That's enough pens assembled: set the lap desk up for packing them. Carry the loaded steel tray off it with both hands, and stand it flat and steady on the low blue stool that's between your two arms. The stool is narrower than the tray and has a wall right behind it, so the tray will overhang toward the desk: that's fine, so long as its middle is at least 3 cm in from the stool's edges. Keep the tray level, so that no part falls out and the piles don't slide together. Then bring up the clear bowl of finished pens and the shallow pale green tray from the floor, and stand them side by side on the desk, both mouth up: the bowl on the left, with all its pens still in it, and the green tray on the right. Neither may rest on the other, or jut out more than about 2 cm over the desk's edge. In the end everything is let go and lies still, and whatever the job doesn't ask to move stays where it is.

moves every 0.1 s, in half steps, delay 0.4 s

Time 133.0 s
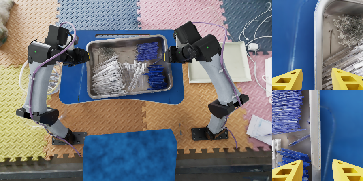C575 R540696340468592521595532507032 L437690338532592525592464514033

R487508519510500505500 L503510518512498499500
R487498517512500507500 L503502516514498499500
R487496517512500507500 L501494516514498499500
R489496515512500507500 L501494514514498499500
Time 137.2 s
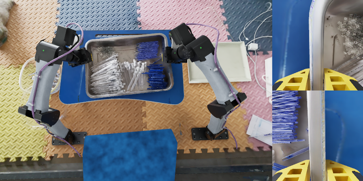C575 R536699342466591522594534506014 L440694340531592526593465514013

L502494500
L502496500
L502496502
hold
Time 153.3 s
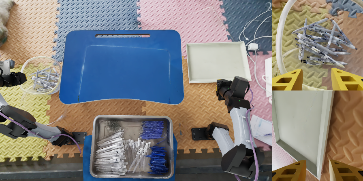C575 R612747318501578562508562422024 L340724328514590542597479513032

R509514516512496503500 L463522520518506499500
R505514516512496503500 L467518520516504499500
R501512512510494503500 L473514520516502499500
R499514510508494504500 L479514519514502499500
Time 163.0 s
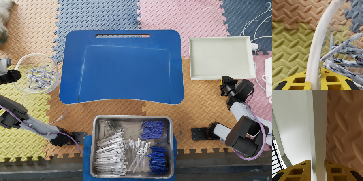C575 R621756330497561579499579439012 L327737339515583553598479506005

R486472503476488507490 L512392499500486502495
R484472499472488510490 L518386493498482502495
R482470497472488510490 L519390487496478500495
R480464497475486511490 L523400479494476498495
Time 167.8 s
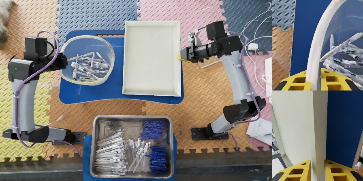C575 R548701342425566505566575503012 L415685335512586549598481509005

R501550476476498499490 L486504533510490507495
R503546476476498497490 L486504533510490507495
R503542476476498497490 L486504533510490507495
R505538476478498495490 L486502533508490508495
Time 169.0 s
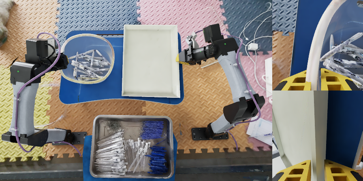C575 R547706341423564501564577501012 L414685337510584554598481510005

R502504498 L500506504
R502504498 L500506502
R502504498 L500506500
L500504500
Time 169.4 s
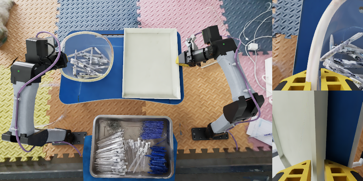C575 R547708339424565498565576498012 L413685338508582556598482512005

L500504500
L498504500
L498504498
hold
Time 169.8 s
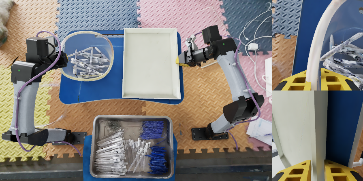C575 R547708339424565498565576498012 L414685339508582556597482513005

L498502498
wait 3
R502502498498502498514 L498502498498500502540
R502502498498502498507 L498502498498500502540
R502502498498502498505 L500500496498502500532
R500498504 L500498494500502500507
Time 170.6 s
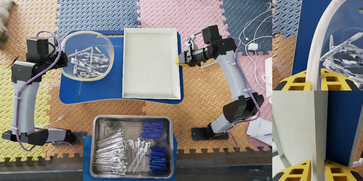C575 R547708339424565498565576498012 L414685339509582556597481512005

R500498508 L500496494
R500496508 L502496494
R500496508 L502496494
R500498508 L502496494
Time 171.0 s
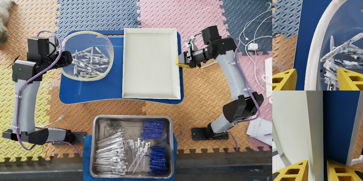C575 R548709338424565495565576495019 L414686340508583555598483512048

R508488508 L498484492
R516478505 L497470490
R534460500 L495444486504500498500
R548442495 L495430482504500498500
R557436487 L486440471500500500500
R557440473 L478454461496500500500
R540454468498492502500 L474478461490500501500
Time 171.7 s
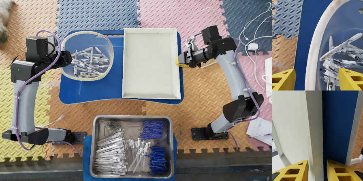C575 R549708338425566496566575495018 L413681339508581558598482511050

R528464470498492504500 L478490467490500501500
R515478477498492504500 L491506478488502501500
R507486480496494504500 L499514486488504499500
R501486482496494506500 L502512492490502499500
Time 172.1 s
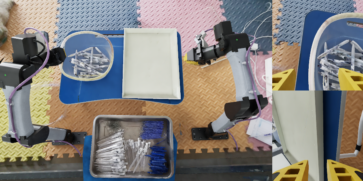C575 R557700338425566500566575495018 L411669336508577563598481511050

R501486484496496506500 L502510496494502498500
R501486486496496506500 L502508498494502496500
R501484486496496506500 L500508498
R499486486496498506500 L500506498
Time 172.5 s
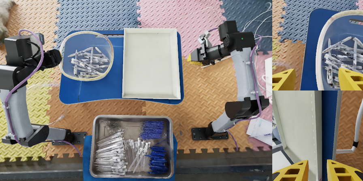C575 R560698337426567499567574497018 L409668333507579561598483511050

R499488484494498504500 L500504500
R499492482490498503500
R499496482490498503500
R501500482488500501500
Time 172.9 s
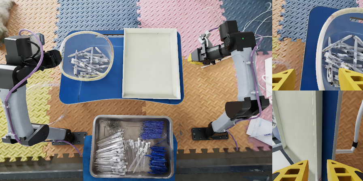C575 R560697337425566500566575499018 L409669333508580560598482511050

R501502482488500499500
R501502482488500499500
R503504482488500499500
R503504482488500499500
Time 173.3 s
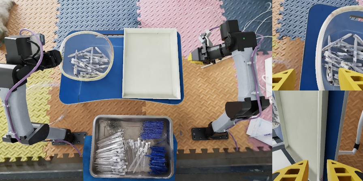C575 R559696338424565500565576501018 L409669333509580559598481511050

R501504482488500499500
R501504482488500499500
R501502482488500499500
R501502482488500499500
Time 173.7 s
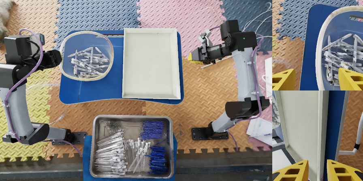C575 R559696338423564500564576501018 L409669333509580559598481511050

R501502480488500499500
R503502480488500499500
R503502482488500499500
R501502480488500499500
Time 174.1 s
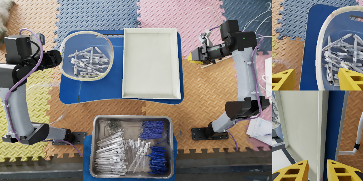C575 R559696338424564500564576501018 L409669333509580559598481511050

R503502480488500499500
R503502482488500499500
R503502482488500499500
R503502482488500499500
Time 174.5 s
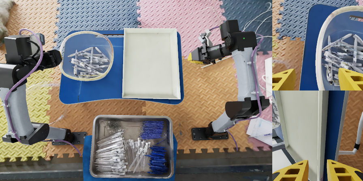C575 R559696338424564500564576501018 L409669333509580559598481511050

done
